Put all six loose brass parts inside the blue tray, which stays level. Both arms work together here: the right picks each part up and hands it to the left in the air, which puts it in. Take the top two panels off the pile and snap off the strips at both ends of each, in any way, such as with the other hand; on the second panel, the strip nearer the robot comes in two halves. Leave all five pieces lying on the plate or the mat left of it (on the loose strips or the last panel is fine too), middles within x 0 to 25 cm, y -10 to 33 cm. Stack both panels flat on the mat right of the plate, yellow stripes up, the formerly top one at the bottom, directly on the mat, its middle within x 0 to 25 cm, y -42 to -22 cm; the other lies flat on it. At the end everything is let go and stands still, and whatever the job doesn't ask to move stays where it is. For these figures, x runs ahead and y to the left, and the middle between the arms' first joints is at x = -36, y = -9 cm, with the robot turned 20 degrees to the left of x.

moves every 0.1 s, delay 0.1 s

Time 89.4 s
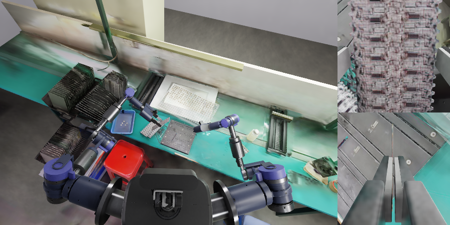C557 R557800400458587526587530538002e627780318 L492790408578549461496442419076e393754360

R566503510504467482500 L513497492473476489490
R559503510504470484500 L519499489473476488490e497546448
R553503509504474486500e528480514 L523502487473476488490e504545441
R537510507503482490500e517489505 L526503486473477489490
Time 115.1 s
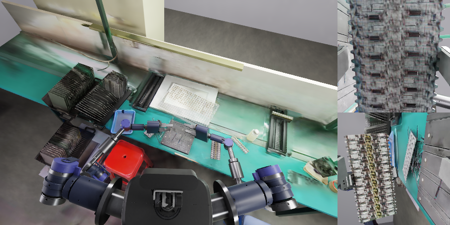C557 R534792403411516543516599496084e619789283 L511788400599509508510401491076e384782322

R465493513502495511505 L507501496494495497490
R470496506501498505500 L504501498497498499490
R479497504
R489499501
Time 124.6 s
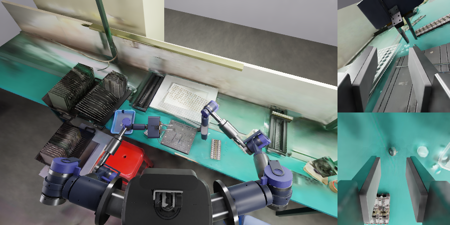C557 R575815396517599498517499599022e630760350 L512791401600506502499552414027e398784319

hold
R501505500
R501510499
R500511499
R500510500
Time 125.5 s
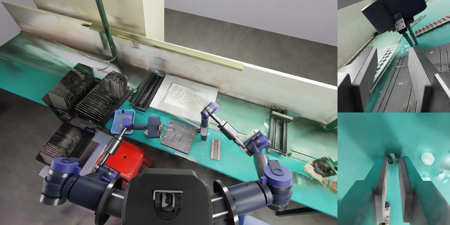C557 R575819396517599498517499599010e630761349 L512791401600506502499552414027e398784319

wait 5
R500493500
R500486500
R498474500499501503500
R495464500498502505500
R485469501495506511500
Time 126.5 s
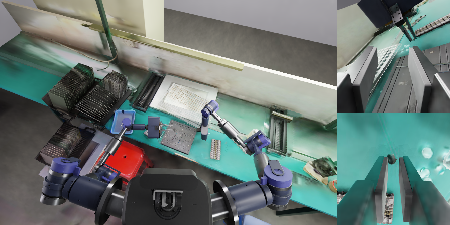C557 R574810395514599495518502598010e629760349 L512791401600506502499552414027e398784319

R476476501493510517500e492504497
R466482500489515526500e492512488
R457487499486518532500
R453487500485519535500
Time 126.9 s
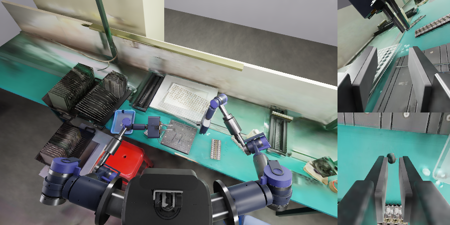C557 R562801396481597485531521593009e628761348 L512791401600506502499552414027e398784319

R451486500484521537500
R452486500483521538500
R451486500483520538500
R455487501484520535500
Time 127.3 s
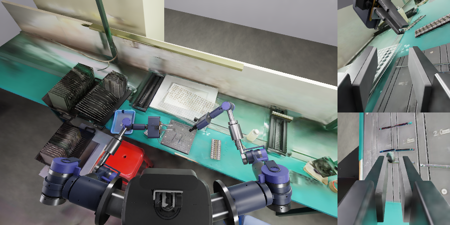C557 R539794398422559482532564570009e622773333 L512791401600506502499552414027e398784319

R459487501486518532500
R461492501489513524500
R462496501492510517500
R470498500496505509500e472505486
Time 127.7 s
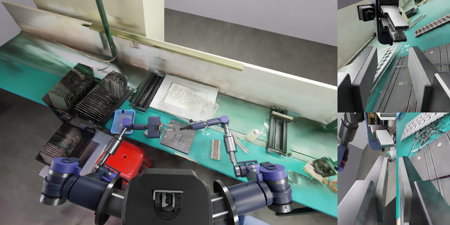C557 R521790399403524494517583553009e612781320 L512791401600506502499552414027e398784319

R481502499498501502500e481500497
R490500500
R497500500
hold
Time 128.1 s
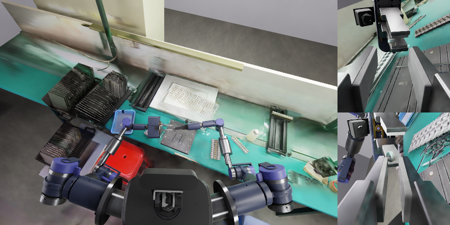C557 R517791398402521494515584551009e606782317 L512791401600506502499552414027e399783320

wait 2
L503500500
L507499501
L508499501
L509499500
L505500500500500500480
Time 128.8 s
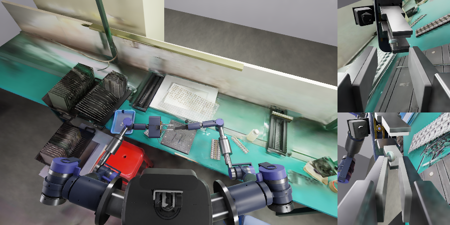C557 R517791398402521494515584551009e606782317 L514791402600506502499552415027e399783320

L501500500500500500480
L500500500500500500495
hold
hold
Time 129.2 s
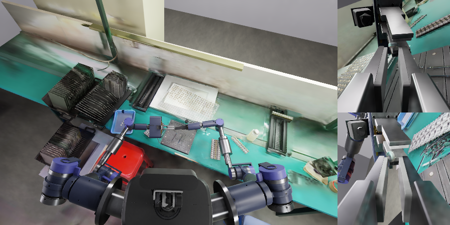C557 R517791398402521494515584551009e606782317 L515791401600506502499552414009e400783320

hold
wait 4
R500500500500500500512
R500500500500500500512
hold
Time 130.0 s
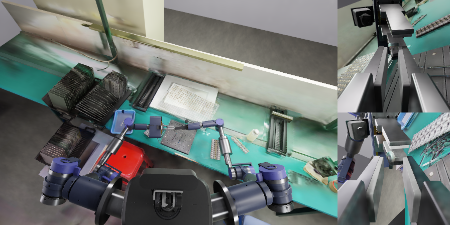C557 R517791398402521494515584551021e606782317 L515791401600506502499552414009e400783320

hold
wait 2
R508499500 L493501501
R516498499 L486501501
R529497497500500500522 L470503503496495504500
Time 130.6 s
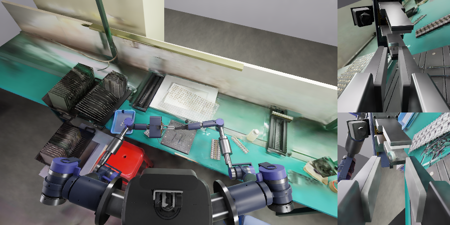C557 R518790398402521494515584551021e607782317 L514792402600506502498552415009e398783319

R541496497500500500522 L456506505492491508500
R533497498500500500523 L445509505487485513500
R522498499500500500517 L437509507482480518500
R511499500 L433509508482480520500
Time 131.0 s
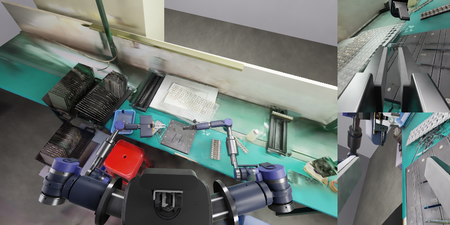C557 R532789397402521494515584552061e614783316 L490793405594527520510533406009e383785312

R503500500 L433511508482480519500e472498487
L434511508482479519500e484498495
L435508507482480520500
L434507508482480520500
